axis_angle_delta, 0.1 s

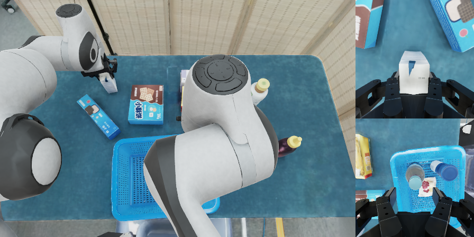R 391 -37 299, 0 0 -100, -100 -7 0, 60. L 691 338 88, -1 0 -100, -34 94 0, 37. Camera 239 3 854, 36 3 -93, 9 -100 1

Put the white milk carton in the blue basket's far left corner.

right position: -0.1 0.0 0.1; rotation: -0.26 -0.86 -0.44 0.1; gripper: 6.0
left position: 0.0 0.0 1.3; rotation: -0.42 0.35 -0.84 0.1; gripper: 0.0
